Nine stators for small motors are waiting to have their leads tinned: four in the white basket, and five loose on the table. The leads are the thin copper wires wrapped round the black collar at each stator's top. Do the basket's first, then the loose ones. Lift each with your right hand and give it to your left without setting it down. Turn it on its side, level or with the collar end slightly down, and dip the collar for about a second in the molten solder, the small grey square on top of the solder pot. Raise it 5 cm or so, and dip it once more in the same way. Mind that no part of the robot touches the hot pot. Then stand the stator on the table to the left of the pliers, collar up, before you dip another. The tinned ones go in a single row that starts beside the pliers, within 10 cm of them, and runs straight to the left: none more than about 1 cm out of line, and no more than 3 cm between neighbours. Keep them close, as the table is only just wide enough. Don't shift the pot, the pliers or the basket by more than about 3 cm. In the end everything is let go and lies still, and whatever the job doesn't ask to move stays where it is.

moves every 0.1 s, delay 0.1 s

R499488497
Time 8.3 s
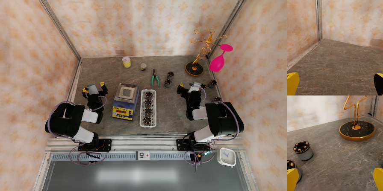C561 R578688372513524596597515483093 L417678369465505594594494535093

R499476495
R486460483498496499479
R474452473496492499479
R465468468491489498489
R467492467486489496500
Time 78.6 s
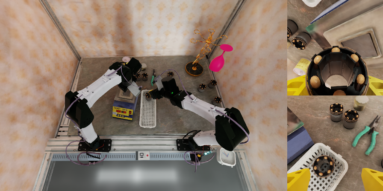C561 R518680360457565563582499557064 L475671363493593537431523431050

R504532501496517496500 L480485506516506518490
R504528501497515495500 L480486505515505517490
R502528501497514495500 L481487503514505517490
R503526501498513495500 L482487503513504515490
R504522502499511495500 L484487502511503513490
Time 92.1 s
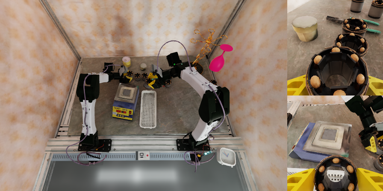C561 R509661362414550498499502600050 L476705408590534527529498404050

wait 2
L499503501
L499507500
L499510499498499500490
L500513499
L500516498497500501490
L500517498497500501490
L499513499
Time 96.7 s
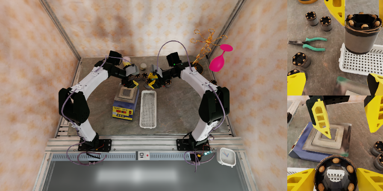C561 R509662363414551498499502600050 L492666369577563512510508401077

L531505481495503502500
L526504488495502501500
L527508496495502502500
L529510502495502502500
L521506503496501501500
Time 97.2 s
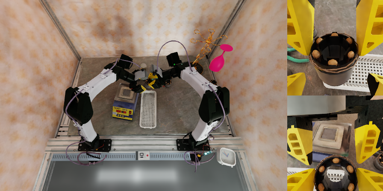C561 R509662363414551498499502600050 L505669362577564502501502400077

L511502501
L501498501
L500495501
L500496501
L500496501
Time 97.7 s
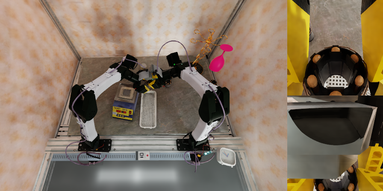C561 R509662363414551498499502600050 L509671363576565499499500400077

L499497501500498501460
L498500500500498501460
L498501499500499502460
L498501500500499502460
L498501500500499501460
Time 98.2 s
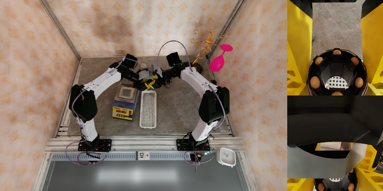C561 R509662363414551498499502600050 L509670363577564500500500400050

L498501500500499501460
L498501500
L498501500
L498501500
L498501500
R500500500500500500515
R500500500500500500515 L498501500
R500500500500500500513
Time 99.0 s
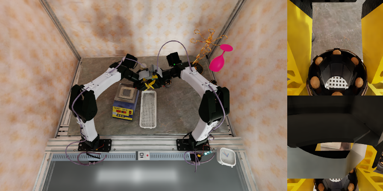C561 R509661363414550498499502600057 L509670363576565500501500400050

L502497498
R501502500 L504495497500502497490
R501502500 L504495497500502497490
R508501500500501499500 L500499495499502499490
R514500500501503499500 L496503492497501502490
R525499500503505499500 L485507488497503509490
R535497500504507499500 L476510485497504516490
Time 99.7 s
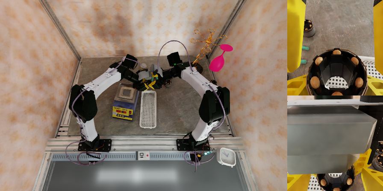C561 R510661363413550500500501600063 L507672363573568501503498400050

R541496504508509498500 L471503491504507518490
R544496508511510497500 L472493499511511518490
R534500507509508497500 L479488504512511513490
R533505514510511495515 L478488507514511514490
R534509520510515494515 L475492507514512516490
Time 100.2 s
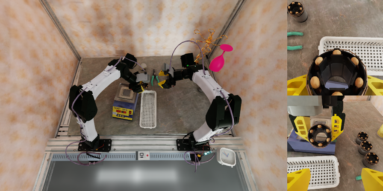C561 R525658365414549514513494599067 L500672360560580498495502400050

R528510518508513494508 L478495506511509514490
R526511521506516494500 L478494506512510515490
R524513522504519494500 L476495506512511517490
R525519522500522494500 L472495505514512521490
R526520524499524494500 L470495505515513523490
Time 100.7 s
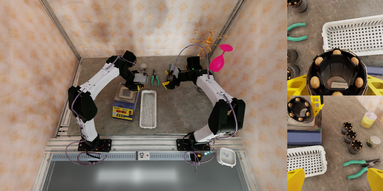C561 R534663369420552531528487595078 L493670361546589504483514402050

R525520525498524495500 L468498503514513526490
R524521524498524495500 L467497502514514527490
R524521524498525495500 L469494501515514528490
R524521524498525495500 L470493501516514528490
R524521524498525495500 L470491501516514528490
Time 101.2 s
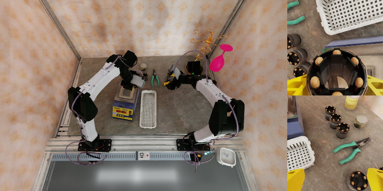C561 R540672374432558545550491586078 L484671362523596513465521409050

R523522524498525495500 L469489501517513528490
R521526522497523495500 L468489500517513528490
R519531520495522496500 L468488498517512529490
R517535518494521496500 L470487500517512528490
R514539516492519496500 L472487502516511526490
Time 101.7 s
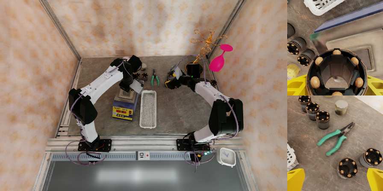C561 R546678380447562557569493572078 L478672361498597525445520419050

R510534513493516497500 L475487504514509522490
R509529512495514497500 L477485506514508520490
R508525511496512497500 L480484508515507518490
R508524510497511496500 L482483507515507517490
R507524509497510496500 L484483507514506515490
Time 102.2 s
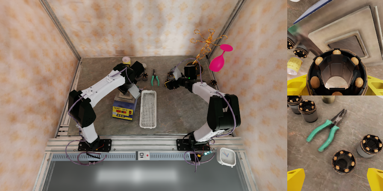C561 R548686382455567560579498562078 L473674360482592534433514427050

R506522508497508496500 L485482507513505513490
R505522506497507497500 L485482507512505512490
R504522504496506497500 L485483506512505513490
R503522503496505497500 L486483505511505513490
R503520503497505497500 L487483505511504511490
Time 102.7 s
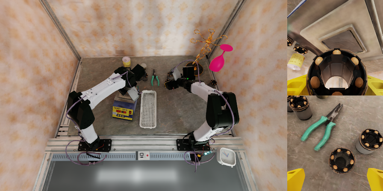C561 R549689383459569560582499557078 L471674360476588540428512432050

R503518503497504497500 L488483506510503509490
R504516503498504497500 L488482507509502508490
R504515503499503497500 L489481507509501507490
R504515503499503497500 L489482506508501507490
R503515503499503497500 L490482506508501507490
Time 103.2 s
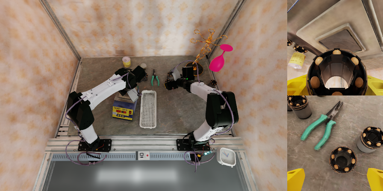C561 R549691384459569559583500556078 L471674360474587543426510433050

R503513502498503497500 L491484505508501506490
R502507502499502498500 L492487504506501505490
R502502502 L494492504504500504490
R501500502 L496497503502500503490
L498500502
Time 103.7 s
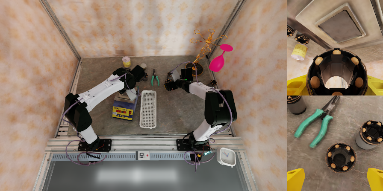C561 R549694384463571559584499554078 L469669361471582549425512435050

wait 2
L500502500
L500502500
L500502500
L500502500
L500502500
L501502500
L501502500
L503517501498497501490
L505531501496495502490
L505531501496495502490
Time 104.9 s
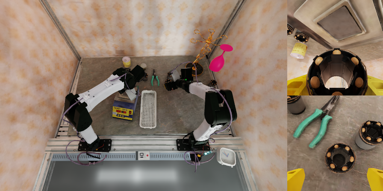C561 R550694384463571559584499554078 L468669361470582549425511435050

L503535500495495503490
L501533498495495504490
L501526498496496503490
L501521498497497502490
L501514498498498502490
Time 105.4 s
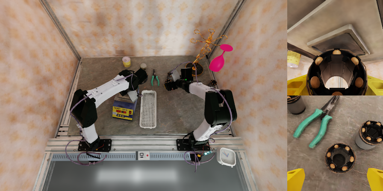C561 R550694384463571559584499554078 L469678362465583544427505432050

L501510497
L500509497
L500509498
L499508498
L499507498
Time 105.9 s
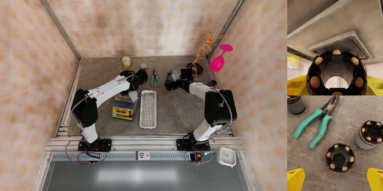C561 R550694384463571559584499554078 L469679362465583544427505432050

L499506498
L499505498
L499488498501503499490
L499473498504506496490
L499456497507508494490
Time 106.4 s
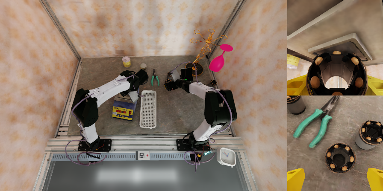C561 R550694384463571559584499554078 L469679362464583544428505431050

L499439497511510491490
L499441497511508491490
L500451498510507492490
L502482500503502497490
L503505501499499500490
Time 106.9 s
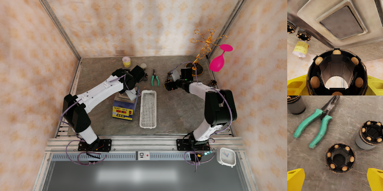C561 R549694384463571559584499554078 L469668361472581551424514436050

L503521502496496502490
L502534502493494504490
L501526501495495503490
L500519500496496502490
L499513499497497501490
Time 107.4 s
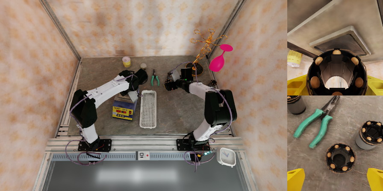C561 R549694384463571559584499554078 L469678362465582545427506432050

L499510499498498501490
L499508499
L499506499
L499506499
L499505499
L499505499
L499504499
L499504498
L504494497499503496490
L508484496499505491490
L508474502501504483490
L508464508502502475490
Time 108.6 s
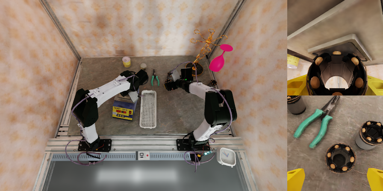C561 R549694384463571559584499554078 L470680362465583543428505431050

L506461514503499470490
L501459521504496468490
L504461524504495467490
L510462525504496465490
L513461525505497464490
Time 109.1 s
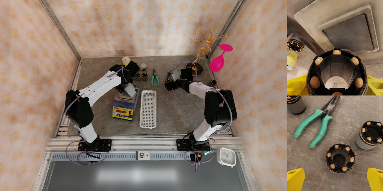C561 R549694384463571559584499554078 L466677366483591537438519424050

L515459526506496463490
L516457527507496462490
L516454528508495461490
L517454529509495460490
L518453530509495460490
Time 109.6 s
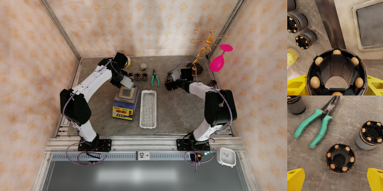C561 R549694384463571559584499554078 L464675373507594532456532416050

L518453532510495460490
L519453533510495460490
L518455535511495460490
L518457536511495460490
L517462537510496461490
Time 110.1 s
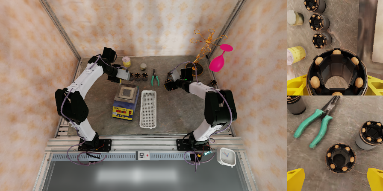C561 R549694384463571559584499554078 L463671382533587536483543411050

L516468536509497461490
L515476535508498461490
L514478535508498462490
L513476536509498462490
L512472538511498462490
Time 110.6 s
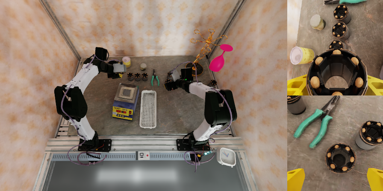C561 R549694384463571559584499554078 L462672393554572543512544411050

L509474536511498462490
L507478534509497463490
L505482533508497464490
L505483532507497465490
L505478533510498465490
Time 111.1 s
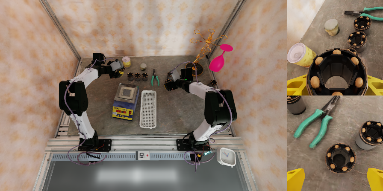C561 R549694384463571559584499554078 L461681404567554550540530414050

L505472534514499464490
L505477526514500470490
L505484517512502476490
L506491506508505483490
L506496500506507488490
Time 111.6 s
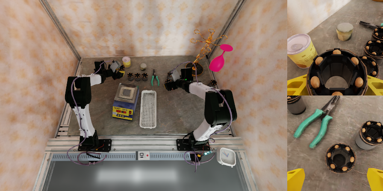C561 R549694384463571559584499554078 L461692413573537558559510420050

L505494497506507492490
L504495495506508494490
L504494496507508494490
L504493498507508494490
L504491498508508494490
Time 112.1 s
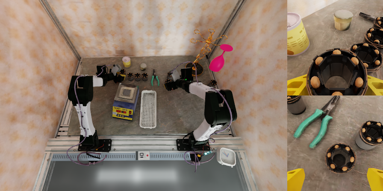C561 R549694384463571559584499554078 L461702411574539555560500420050

L504487499509508495490
L504483500509508494490
L504481501510508494490
L504481501510508494490
L504482500510508494490
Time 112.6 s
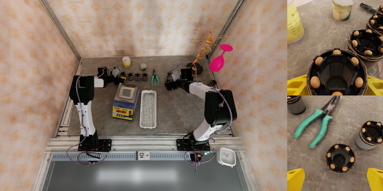C561 R549694384463571559584499554078 L461708410573542553560496420050

L504481501510508494490
L504482500509507494490
L504482501509507495490
L504482501509507495490
L504482500509507495490
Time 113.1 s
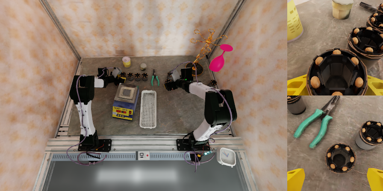C561 R549694384463571559584499554078 L461709409574542553560496420050

L504482500509507495490
L504482501509507495490
L504482500509507495490
L504482500509507495490
L504483501509506496490
L504484501507505497490
L503488500505504498490
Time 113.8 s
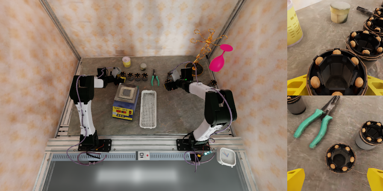C561 R549694384463571559584499554078 L461707410577537552557497418050

L502492500503503499490
L501495501
L500496502
L499497502
L499497502
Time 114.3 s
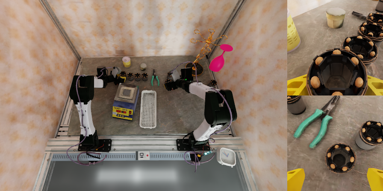C561 R549694384463571559584499554078 L462705409579534550554498416050

L499497502
L499497502
L500497502
L500497502
L500497502
L500497502
L500498502
L500498502
R498504505499500500500 L500502501
R497507510498500499500 L500506500498499500490
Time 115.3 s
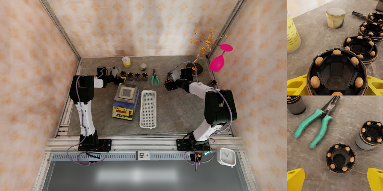C561 R549694384463571559584499554078 L462705409579534550554499416050

R495511514497499499500 L500511499
R494513515496499499500 L500514499496499500490
R495514511497499499500 L499514499496499500490
R495515507497499499500 L500514499497499500490
R496515503497498499500 L500514499497499500516
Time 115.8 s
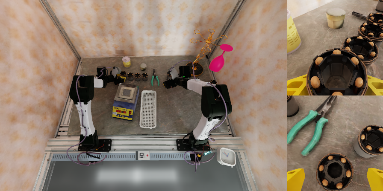C561 R549698390463573557584500554078 L462705409579534550554499416050

R496514503497498499500 L500514498496499500516
R496509501 L497512497497499500515
R497505500 L494513493495498500500
R497502499 L490512489495497500500
R497502499 L487509486495497500500
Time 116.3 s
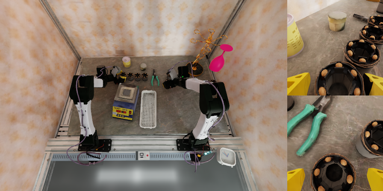C561 R548702391463575555584502554078 L462704410579533552554501416065

R497502499 L485504481494496500500
R497502498 L484495478494496500500
R497502498 L486485475492497499500
R497501498 L487481472489497499500
R498501499 L491482469486500499512
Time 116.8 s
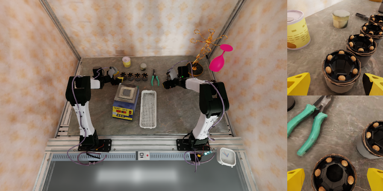C561 R548702391463575554583501555078 L456700407577533555558501419065

L495487467482502500512
R500501500500500500460 L498485471484505502506
R500500500500500500460 L500480476486506503500
R500500500500500500460 L500472482489507503500
R500500500500500500460 L500468482490508504500
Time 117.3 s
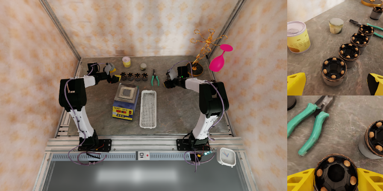C561 R548703391463576554583502556049 L453688403578538551556497417077

R500490500502501500460 L502469480490509504500
R501481499504502501460 L503471477489509505500
R503466491507502503490 L509476470488509506500
R506451482510502504490 L513479465488510506500
R503441474511499507490 L518485462489509506500
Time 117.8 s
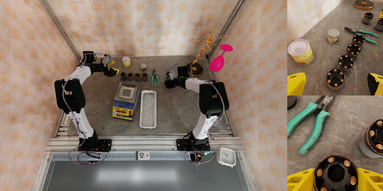C561 R548702389463576553583502556049 L453672404579543544548501412077

R498435475513496509490 L520490463490508506500
R493439478513494511490 L522494465491508506500
R485451477510487511490 L523493468493507507500
R477459476507482511490 L524491469496507508500
R471463478507477510490 L527491467497507509500
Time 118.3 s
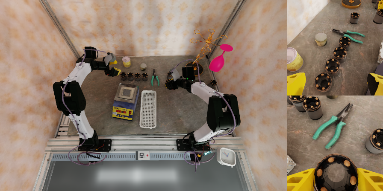C561 R545687379452569554578505563049 L460665396581548535539502408077

R467461478507475510490 L529491466497507509500
R465455479509474511490 L528494465497506508500
R460450479509472513490 L526497465496506508500
R459450480510472513490 L526501464495505508500
R461453479509472513490 L526507462493505508500
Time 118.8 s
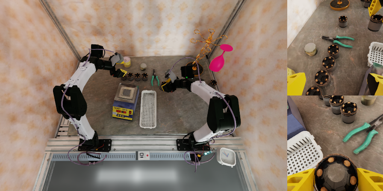C561 R534682370433565537557513581049 L472658389581551530529511405077

R464458481508473512490 L527510461492505508500
R465462482507474511490 L526514459491505508500
R466467485507475509490 L525517458490504508500
R467470485507476509490 L524518458489504508500
R476475487505482508490 L514518466489501507500
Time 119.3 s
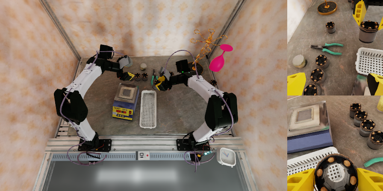C561 R521671366419557518529511595049 L485655379581554524518515403077

R479475488505484508490 L511517469489500507500
R481476489505485508490 L508519470489500507500
R480475491505485508490 L509518469489500507500
R482477491505487508490 L507518471489500507500
R486479492504490507490 L505517473489500507500
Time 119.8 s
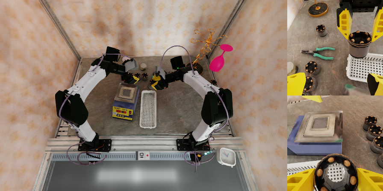C561 R514667364416553506512508599049 L493655373581556519513515402077

R490481493503492506490 L502518475490499506500
R491482495503493506490 L501517476490499506500
R492482496503493506490 L501517476490499506500
R492482496503494507490 L501515478491499506500
R491482496503494507490 L501515478491499506500
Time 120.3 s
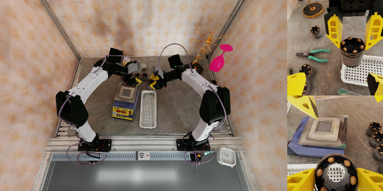C561 R511666364415553502505505600049 L496656369581557517510514402077

R491482496503494507490 L501515478491499506500
R492482496503495506490 L498515479491499506500
R494482496502496506490 L496515481491498505500
R496483495501497506490 L494515483491498505500
R496483495501497506490 L494516483491498505500
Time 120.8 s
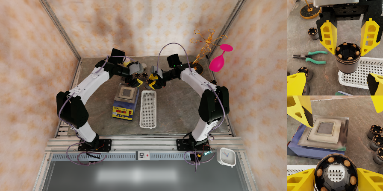C561 R510666364415552500503503600049 L498656367580557515509514401077

R496483496501497506490 L494516484491498505500
R496483496501497506490 L494516484491498505500
R497485496502497506490 L495513486492498505500
R498488497502498504490 L497509490494499504500
R499492498501499503490 L498506494496499503500
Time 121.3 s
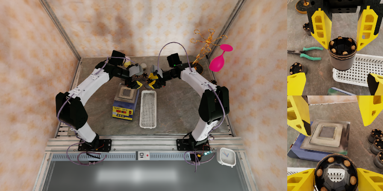C561 R509663363413549499500504600049 L497659364578561513510509401077

R500494499 L498504497
R500495500 L499502499
R501495500
R501496500
R501496500
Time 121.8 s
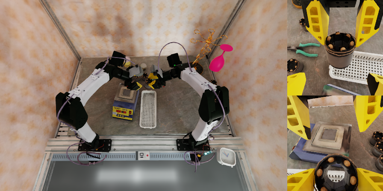C561 R509663363412548497499504600049 L496660363577563512511506401077

R501496501
R501496501
R501497501
R501498501
hold
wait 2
